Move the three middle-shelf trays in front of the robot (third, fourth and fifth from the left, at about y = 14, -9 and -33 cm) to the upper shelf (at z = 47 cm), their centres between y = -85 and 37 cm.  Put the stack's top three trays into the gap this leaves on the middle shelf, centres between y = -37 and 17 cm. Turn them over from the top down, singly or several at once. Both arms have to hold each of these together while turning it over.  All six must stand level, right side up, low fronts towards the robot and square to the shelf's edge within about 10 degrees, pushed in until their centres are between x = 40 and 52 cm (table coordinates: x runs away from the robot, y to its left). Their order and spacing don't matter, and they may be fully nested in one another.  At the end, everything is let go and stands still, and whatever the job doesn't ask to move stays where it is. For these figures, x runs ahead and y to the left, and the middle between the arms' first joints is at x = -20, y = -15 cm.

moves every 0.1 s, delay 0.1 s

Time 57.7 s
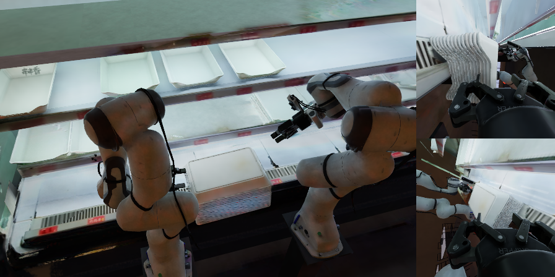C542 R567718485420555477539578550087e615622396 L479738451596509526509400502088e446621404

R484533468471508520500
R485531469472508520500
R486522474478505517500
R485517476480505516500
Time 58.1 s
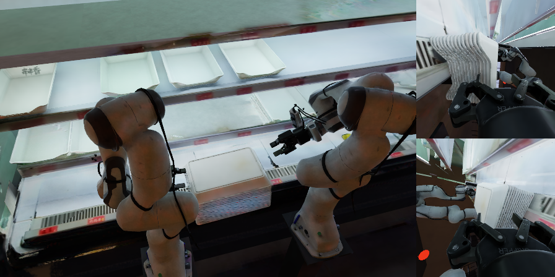C542 R566729480412540474533590527087e616618411 L479738451596509526509400502088e446621404

R484513479482504515500
R484510479484504514500
R485507481486503512500
R483504482489502511500
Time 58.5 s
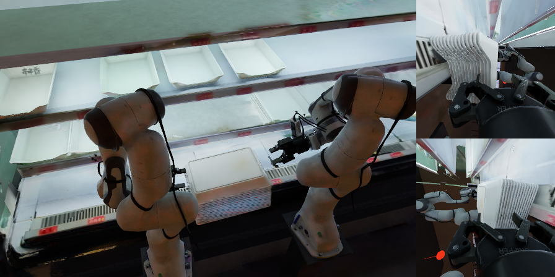C542 R566735477408530474528595514087e616617424 L479738451596509526509400502088e446621404

R482500484491502510500
R480498485493501509500
R479497484494501508500
R477498483494500508500
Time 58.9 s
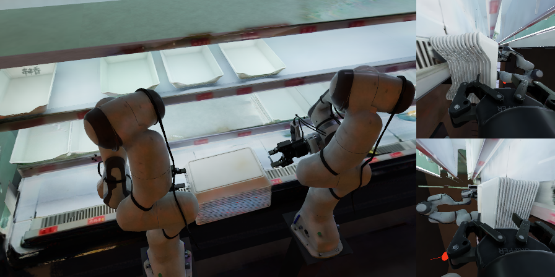C542 R565738476407527475525596510087e616617430 L479738451596509526509400502088e446621404

R476499481494499507500
R478499481494499507500
R481499482494499506500
R483498484494499506500
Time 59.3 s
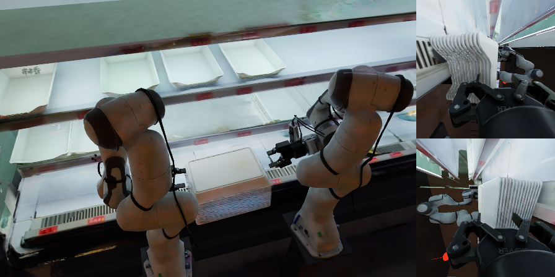C542 R563738476406525475524597509087e616617431 L479738451596509526509400502088e446621404

R484498484495499506500
R484497484495499506500
R484497484495499506500
R484497485495499506500
R484497485495499506500
R484497485494499506500
R484497484494499506500
R484497484494499506500
R484497485494499506500
R484497485495499506500
R484497485495499506500
R484497485495499506500
R484497485494499506500
R484497485494499506500
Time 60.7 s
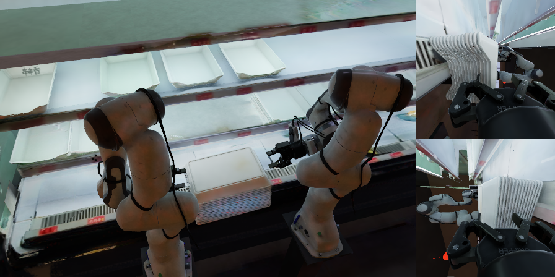C542 R562738475406525475523597509087e616617432 L479738451596509526509400502088e446621404

R486498486495499505500
R488497488496500505500
R490496489496500505500
R490496489496500505500
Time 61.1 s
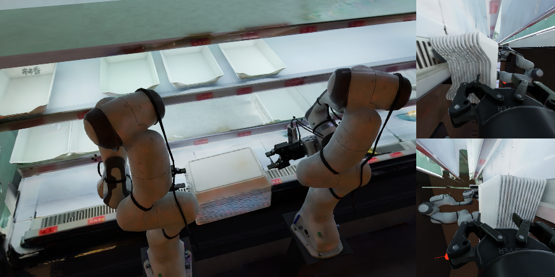C542 R561738474406524475523597508087e615617433 L479738451596509526509400502088e446621404

R490495489497499504500
R490495489497499504500
R484495486497500504500 L505499502
R478495483497500504500 L511498503
R474495480497499504500 L514498504
R473496478497499504500 L518499505
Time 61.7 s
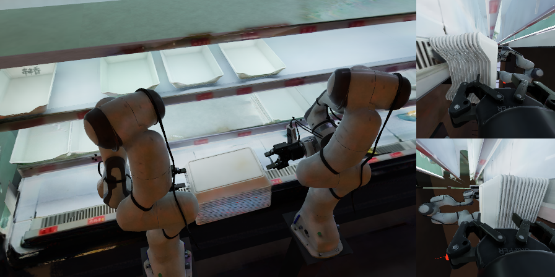C542 R559738474406523475522597507087e615617434 L480737451596509525509400501088e446621404

R476496481497499503500 L518500506
R480496484498500502500 L518501506
R484496486 L516502506
R486496487 L515502506
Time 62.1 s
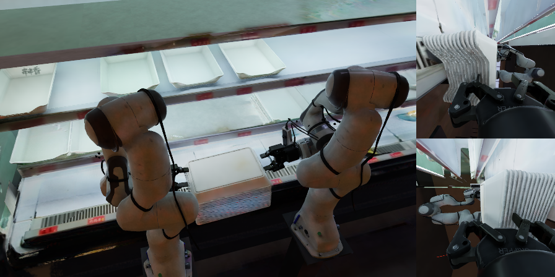C542 R554738471406521474520598506087e614617434 L483737452597509524509400501088e447621403

R487495488 L513502505
R487495487 L512501505
R487492487 L511499505
R487489487 L510496505
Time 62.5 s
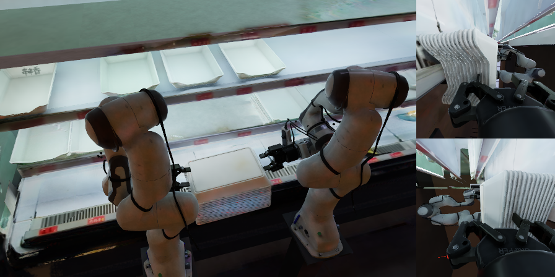C542 R554739472406521474520598506087e614617434 L484737452597509524509400501088e448620403

R487485486 L510491505
R487481486499498502500 L510486505
R487478486498498502500 L510478504
R488476486497498502500 L511470504501498497500
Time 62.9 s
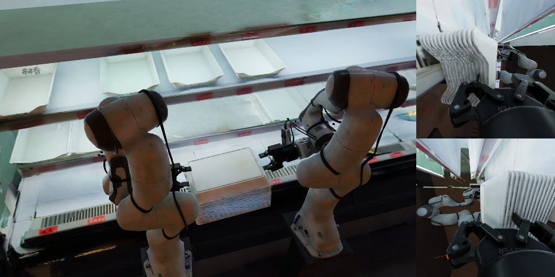C542 R553738472406522474520598507087e614617433 L485736453596511524510401503089e448620399

R489477486497498502500 L511464504502498495500e505494456
R490475486497497503500 L512460503503499493500
R489475485497497503500 L512462501503499491492
R489476485496497504500 L513464499503500489492
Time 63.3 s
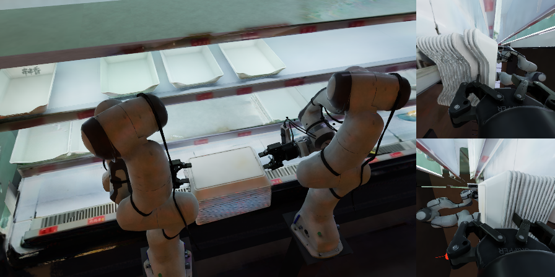C542 R553737472406523474522597508087e614617430 L485732454596511526511401503088e449618392

R488477485496497504500 L517468499503500489486
R487477484496497505500 L522471499503501488494
R487477485496497505500 L527477500502501490488
R486477485496497505500 L531479502502501490494
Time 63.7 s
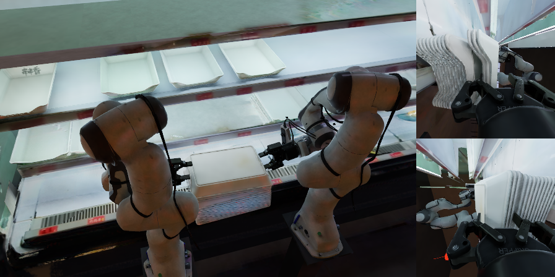C542 R553738473407524474523597508087e614617430 L485729454596509526508400502075e449618389

R486477485496497505500 L534484504502500490488
R485477485496497506500 L535487505503500490494
R485477485496497506500 L534490505503500490491
R484477484496497506500 L533494505504500490500
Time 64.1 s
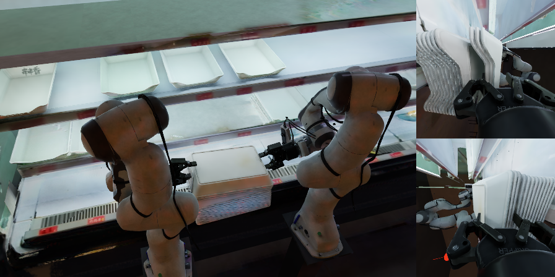C542 R554738473407525474524597508087e614617430 L490728455596505526505400502063e450618390

R484477485496497506500 L529497506503500491495
R484477485496497506500 L526500506503500492500
R484477485496497507500 L523500506503500493500
R484476485496497507500 L522499506503499494500
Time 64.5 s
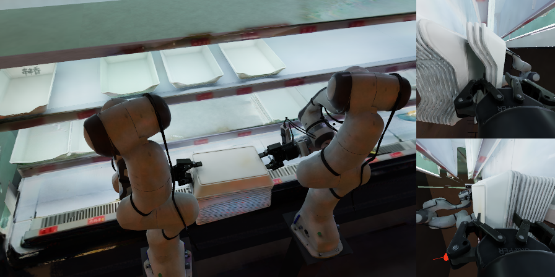C542 R554739473407526474524597508087e614617430 L494729455597503526502400501059e451618394

R484477485496497507500 L520498506503500494500
R484477485496497507500 L519498505503500494500
R484477485496497507500 L517501504503501495462
R484477485496497507500 L515503503503501495462
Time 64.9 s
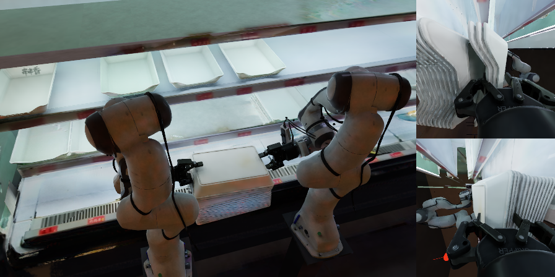C542 R554739473407526474525597508087e614617430 L495729456596502527501400502058e451619396

R485477485496497507500 L513505502503501495464
R485477485496497507500 L510503502503501495460
R485477485496497507500 L507502502503501496460
R485477485496497507500 L505502501503501496460
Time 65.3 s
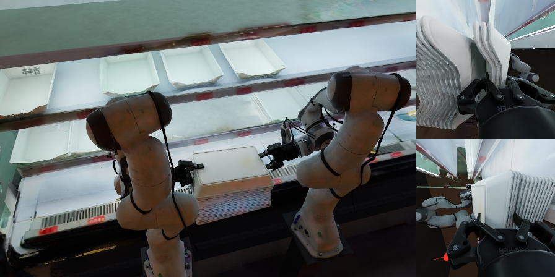C542 R554739473407526474525597508087e614617430 L495730456596501527500400502044e450619399

R485477485496497507500 L505501501503501496490
R485477485496497507500 L506501501503501497490
R485477485496497507500 L506501501503501497490
R485477485496497507500 L506501501503501497490
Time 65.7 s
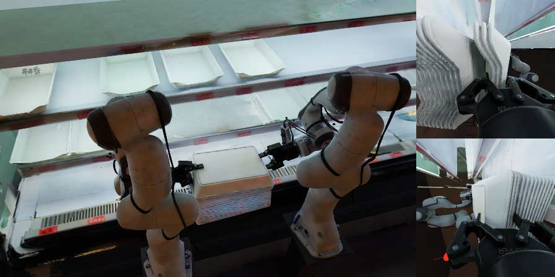C542 R554739473407526474525597508087e614617430 L495730456596500527500400502044e450619400

R485477485496497507500 L506501501503501497490
R485477485496497507500 L506501501503501497490
R485477485496497507500 L506501501503501497490
R485477485496497507500 L506501501503501497490
R486470485496496507500 L503498500503501497490
R486463485496495507500 L501496500503501497490
R485454484496494507500 L500490499503501497490
R485446484496493507500 L499485499503501497490
R486440484496493507500 L500479499503501497490
R487436484496493508500 L502473499502501498490
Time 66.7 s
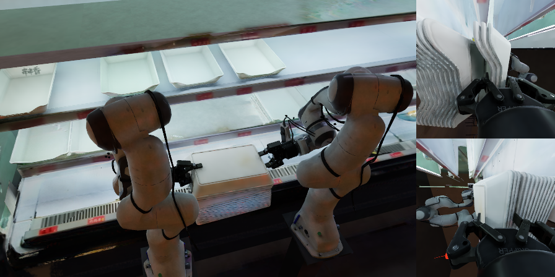C542 R553735472407525473524597507087e614617426 L494729456596499527499400501044e450619399

R487435484496493508500 L505466499502501498490
R488435483496494509500 L506463499
R489436483495495511500 L508462498501501499490
R491437483495495512500 L510462496501502499490
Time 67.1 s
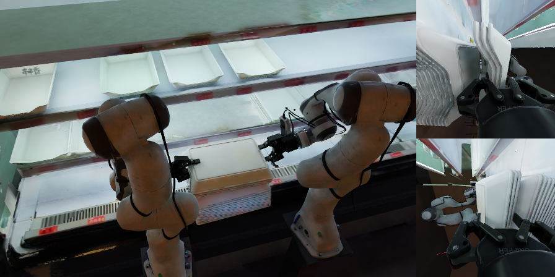C542 R552725473407523470522597508087e615617416 L492722457597498526498400500044e450618390

R492438484494496513500 L512463496
R492438486494497513500 L514463497501503499490
R491440490493499515500 L517465500
R489441492493500516500 L518465502
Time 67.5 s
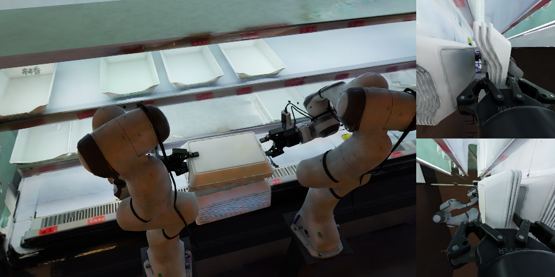C542 R551717473407518470517598507087e615618410 L491714457597498525498400500044e452618378

R486443496493502517500 L521467506501500499490
R482444500493503518500 L522468510500499499490
R479446502493502518500 L525470514500498499490
R478448503493500518500 L527472517
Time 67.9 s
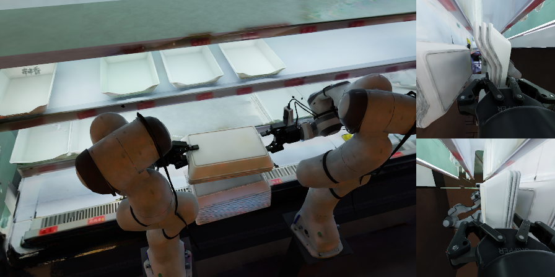C542 R551709476404510474510599504087e616619408 L491706460597500526500400500044e454619366

R477451503494497515500 L528476519
R477456504494495513500 L528479520500499499490
R477461505495494510500 L526483521e503500499
R500500500500500500500 L500500500500500500490
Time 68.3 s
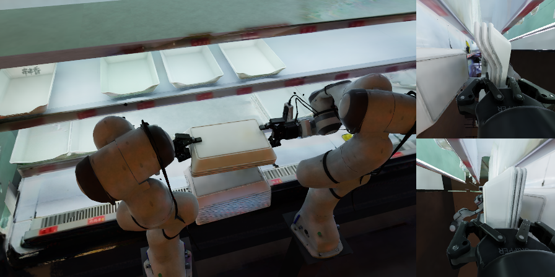C542 R549705479403505478505600503087e616619408 L494701464596501528501400500044e456620361

R500500500500500500500 L500500500500500500490
R502503498 L499501498
R502500500 L500498501
R503496501 L500495503
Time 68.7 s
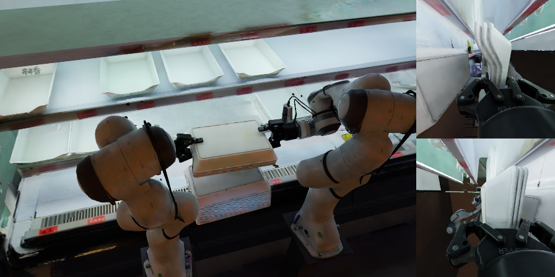C542 R548707480403508479507600504087e616619408 L495702464596503528503400501044e457620361

R502495502 L499494503
R502496502 L499493503
R502497502 L499493503
R501497502 L499493503
R501497502 L499493504
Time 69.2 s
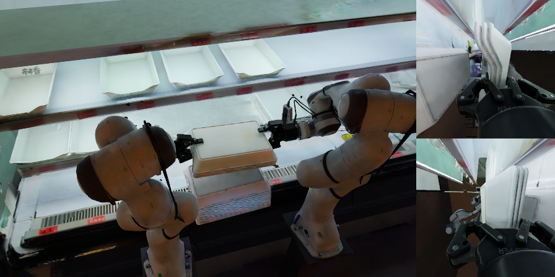C542 R548708479403508479507600504087e616619408 L495703464596503528503400501044e457620361

R501498502 L499492504
R501498502 L499492504
R501498502 L499492504
R500498502 L499492504
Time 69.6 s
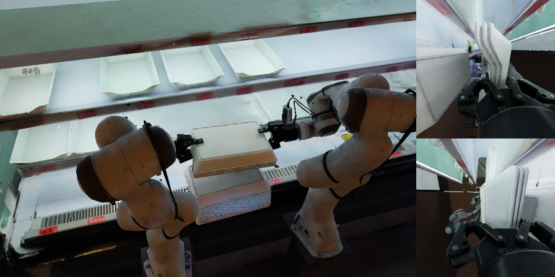C542 R548709479403508479507600505087e616618409 L495703464596503528503400501044e457620361

R500497502 L499492504
R500497502 L499492504
R500496502 L499492504
R500496502 L499492504
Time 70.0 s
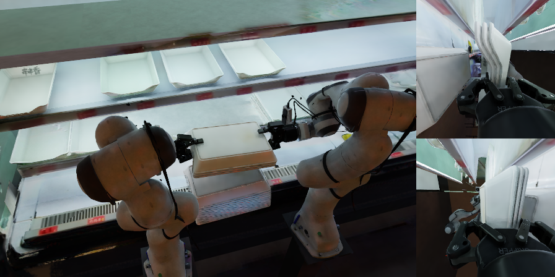C542 R548709479403508479507600505087e616618410 L495703464596503528503400501044e457620361

R500496502 L499493503
R500496503 L499495503
R501496503 L499497503
R501495503 L499498502
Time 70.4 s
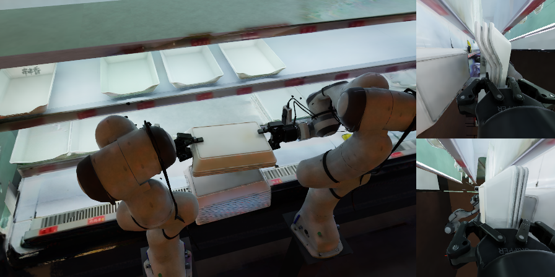C542 R548710479403508478507600505087e615618410 L495701464596503527503400500044e457620361

R501495503 L499498502
R501495503 L499498502
R501495503 L499498502
R500488506498499504460 L501493507
R500480509497498505460 L504489511501499498490
R499473512496497507460 L506485514
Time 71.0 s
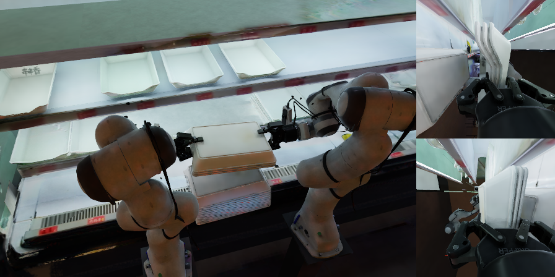C542 R548709480403508479507600504082e615618411 L494700465596502528502400500044e457620361

R498469512495496507460 L511485513500501497490
R497466511494495508460 L514485513499502497490
R496465510493495508460 L516485512498503497490
R496471507493495506490 L517491508498503498490
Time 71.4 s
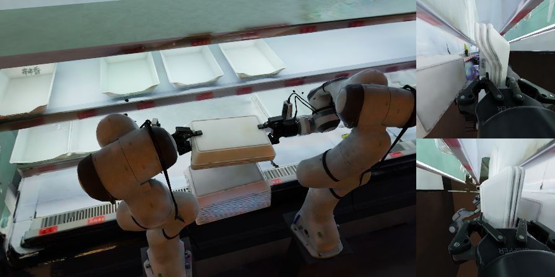C542 R549704483403504477503600504076e615618414 L494695470595499530500400497043e457620361

R495478503494496505490 L517496503497504498490
R495483499494497504490 L516501499497504499490
R494485497494497504490 L516504497497504499490
R494486496495497504490 L516505497497504499490
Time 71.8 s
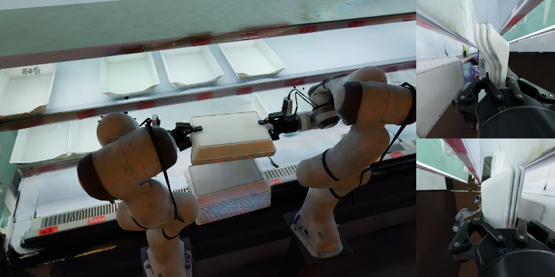C542 R549701485403502475501600503076e615617416 L494692472595498530499400496043e457620362

R494486496495497504490 L516505497497504499490
R494485496495497504490 L516505497497504499490
R494485496495497504490 L516505497497504499490
R494485496501497505490 L516505497503504501490
R494484496507497506490 L516505497509504502490
R494484496519497510490 L516506497521503506490
R494484496529497512490 L516507497531503509490
R494485495540497515490 L515508497542502512490
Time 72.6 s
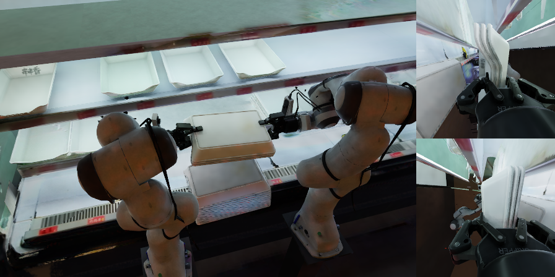C542 R549701486403502475498599515076e615617416 L494692471595498530503401484043e457620362

R493485494548497516490 L513509499549502515490
R492486493555497518490 L512511500556501517490
R491486492561497519490 L510511500560500518490
R490486491566497519490 L509512501565500519490
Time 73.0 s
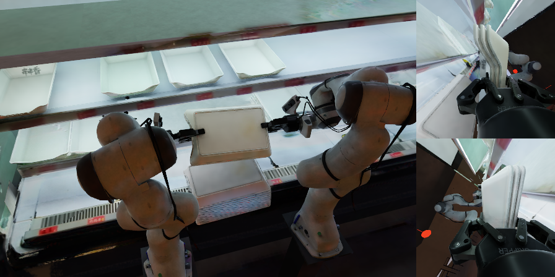C542 R550700487403501477486577562075e616617416 L496691471596497529517425436043e457620362

R489487490569497520490 L509512501568500520490
R489487489571496520490 L508513501570499521490
R489488488573496520490 L507514502571499522490
R488489487573496520490 L507514503571498522490
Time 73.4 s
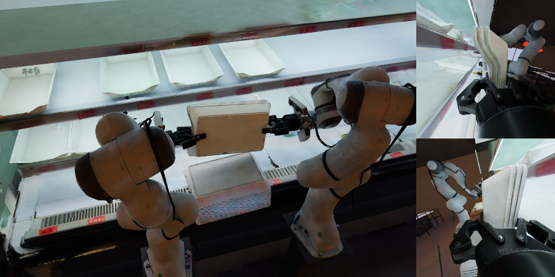C542 R551699488403500477477513597074e617617416 L496691470596496527527490404045e456620362

R488490486572496520490 L506514504570498522490
R487491485569496519490 L505512505567497520490
R487492483566495517490e510502494 L504511506564497519490
R486493482557495515490e510502494 L503509507556497516490
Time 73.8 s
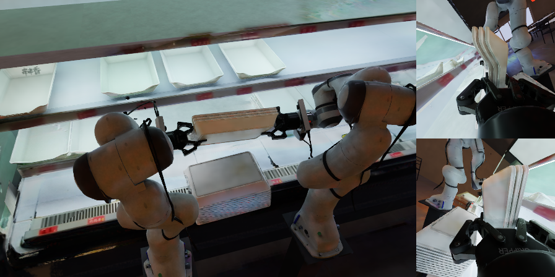C542 R551698489402499479484440579074e618618416 L497693469597497526522561424045e455620362

R486494480550494513490 L503506507549497514490
R474500487537496508490 L489507510536496510490
R462506494526499504490 L475509513526495507490
R455510499518500501490 L466510515518495504490
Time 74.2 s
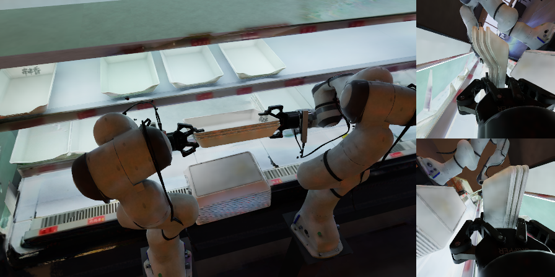C542 R551696490402498479493410543073e619618416 L497695469596499527512591460045e454620362

R450513504515502500490 L460512517515496503490
R451516506514504500490 L457514518514496503490
R454517508513504501490 L458514517513497502490
R456522509509506500490 L461518516509497501490
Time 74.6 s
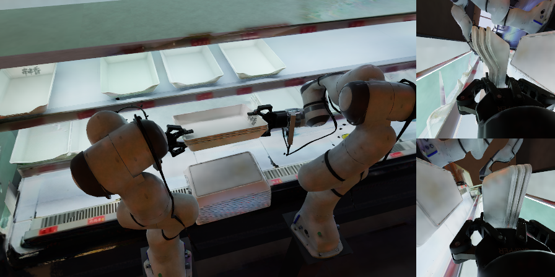C542 R537699494401500483496403524073e618617419 L484699473594500533507597479045e452619367

R457526511505507498490 L465522515505497499490
R464525511502507498490 L472520512503497498490
R465525510501507498490 L474521510502497497490
R467523510501506498490 L477519509501497497490
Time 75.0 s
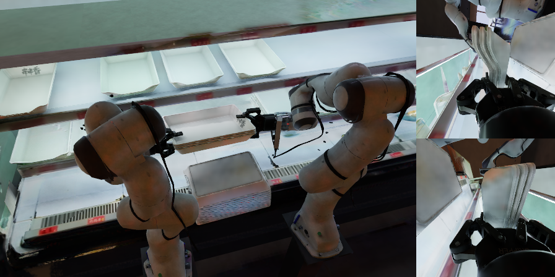C542 R526705498400502491496402518073e615617424 L473706476593501537505599484045e450618378

R468520510501506498490 L479517508501497496490
R473515508501504499490 L484512506501498496490
R478514507501503499490 L489511506501499496490
R483512506 L493510506501500496490
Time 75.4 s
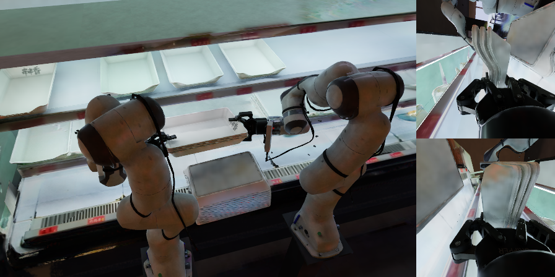C542 R519711501400504498495402518073e611617430 L466711478592502540505599485045e448618389

R486512506501502500490 L496510506501500496490
R488508505 L499507505501500495490
R489508504 L500506504501500495490
R489506503501502500490 L501505503501500495490
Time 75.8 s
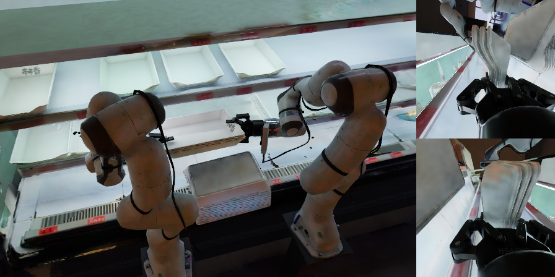C542 R517715502400505499495402518073e609617434 L464715480592502540504599485045e447619395

R489506503 L501505503501499495490
R489506503 L501505503501499495490
R489506503501502500490 L501505503501499495490
R490504502 L501503502501500495490
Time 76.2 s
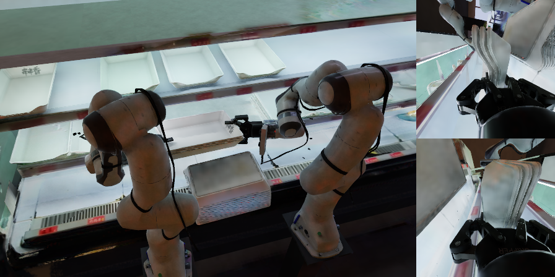C542 R516717503400505501495402518073e607618437 L463717481592502540504599485045e447620400

R490502501 L502501501501500495490
R492499500 L504498500501500495490
R492498499 L505497499501499495490
R493497499 L505496498501499495490
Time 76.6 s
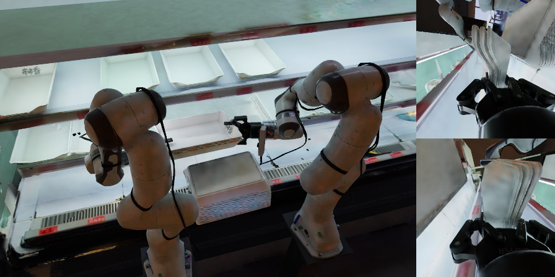C542 R515719504400505502495402518073e606618438 L462719482592502540504599485045e447621403

R493497499 L505496498501499495490
R493497499 L505496498501499495490
R493497498 L505496498501499495490
R493497498 L505496498501499495490
R494497498 L506496498501500495490
R494497498 L506496498501500495490
R494497498 L507495498501500495490
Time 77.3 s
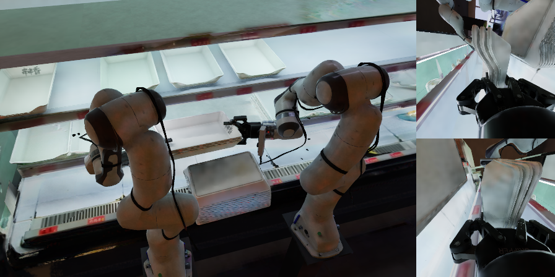C542 R515719504400506502495402517073e606618438 L461719482592502540505599485045e447621404

R494497498 L506494498500500496490
R494496498 L506494498500500496490
R494496498 L506493498500500496490
R494496498 L506493498500500496490
R494499499 L506498500500500496490
R494502501 L506502501500500496490
R494504501 L506505502500500496490
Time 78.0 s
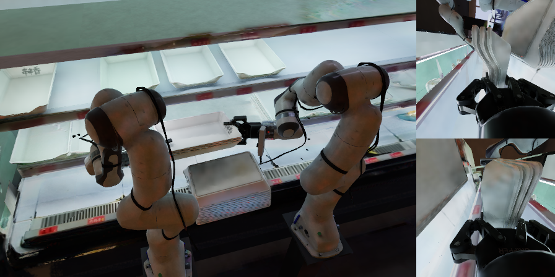C542 R515719504400506502494402517073e606618438 L461720482591501541505599485045e447621405

R493505502 L506507503500500496490
R493504502499500501516 L506504503500501496490
R494502501499500502516 L506501502500501497490
R499499500499500502516 L507498502500501497490
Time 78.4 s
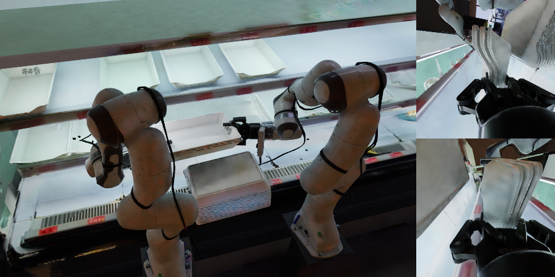C542 R514721505400507502494402517073e605618440 L461722482591501541506599485045e446622408

R504500498500499501510 L507497501501501497490
R518503496 L507493504502496498490
R529503495 L508490506502491500490
R543502493 L509488508503486501490
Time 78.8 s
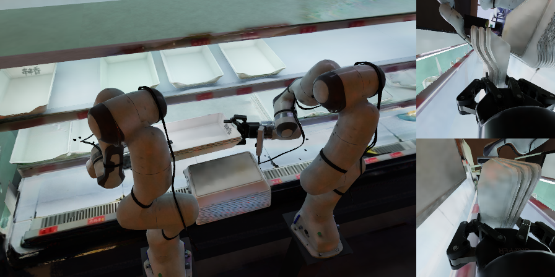C542 R514720506400504503496402517088e605619441 L461723483591499543508599485045e446623409

R554501491 L509485507503484502490
R549502488 L510483502503486501490
R550497484 L511481499503488501490
R549493480499498498500 L512480499503489500490
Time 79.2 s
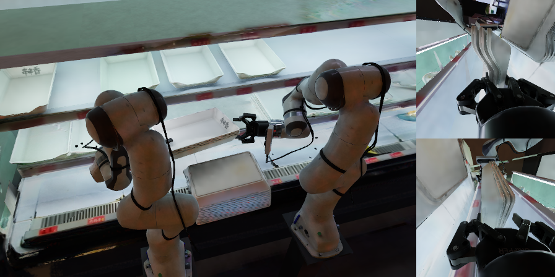C542 R525719509400503503497401516088e608618441 L461723487584501555508599487045e447621404

R552488478498498498500 L513480500503489501490
R541490479498499498500 L513480499503492500490
R543491480498498498500 L515474500502491502490
R544493478499497498500 L517468502501490504490
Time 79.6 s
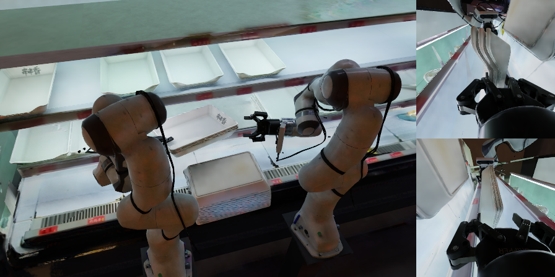C542 R537716509400503503498401515088e612618437 L462722488577502563507599489045e448619394

R550494480499496498500 L519462504501487506490
R540497483498497499500 L517463501501490504490
R542498484499496499500 L516460499501490503490
R543499485500494499500 L515459499501489503490
